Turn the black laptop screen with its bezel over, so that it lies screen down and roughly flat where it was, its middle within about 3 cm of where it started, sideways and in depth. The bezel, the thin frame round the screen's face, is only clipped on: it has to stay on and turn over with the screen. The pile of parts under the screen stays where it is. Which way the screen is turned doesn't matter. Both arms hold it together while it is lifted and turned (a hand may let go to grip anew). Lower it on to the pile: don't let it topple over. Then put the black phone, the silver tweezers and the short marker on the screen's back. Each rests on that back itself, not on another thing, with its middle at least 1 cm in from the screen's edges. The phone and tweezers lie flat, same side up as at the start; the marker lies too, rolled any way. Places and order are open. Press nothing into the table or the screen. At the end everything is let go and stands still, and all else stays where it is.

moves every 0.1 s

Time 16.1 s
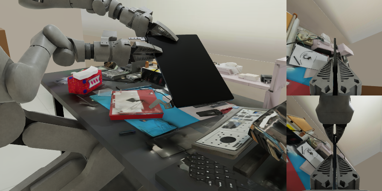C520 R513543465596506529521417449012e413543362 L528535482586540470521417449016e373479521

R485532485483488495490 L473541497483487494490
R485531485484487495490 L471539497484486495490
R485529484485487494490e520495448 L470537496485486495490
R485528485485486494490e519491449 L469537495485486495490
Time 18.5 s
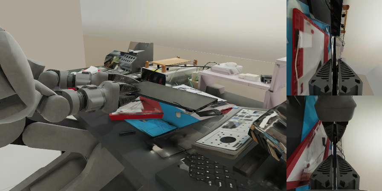C520 R492577450565515575512401509012e437526312 L489577473598513514512401511025e344524497

R500508498501501496490 L457495496
R499515498503501493490 L449495496
R496512500494500501526 L470491502509500503500
R497506500485500510526 L495485508518502506500e495491507
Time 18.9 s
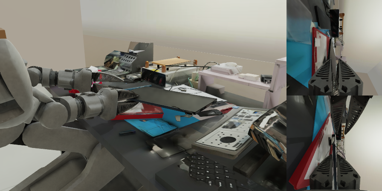C520 R490583449565521573513402517025e436527314 L475574471598516514515401502027e335520500

R502491501486501509538 L506487515526503509500e505489512
R505488502489501507523 L504493518532504512500
R500490497495501503511 L506493522534505512500
R494493490e490498490 L507491524535506512500
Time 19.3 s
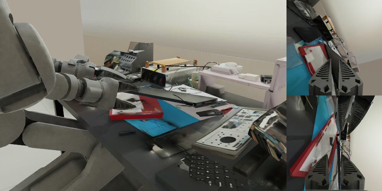C520 R490581448564536568521407529054e443523313 L476572476595526515530415457027e338514505

R488498486e482498485 L506494521534509513509
R481505485 L506496520534510514509
R481501485 L505497520534511514510e501473516
R482495484 L505497518533512513506e501474514
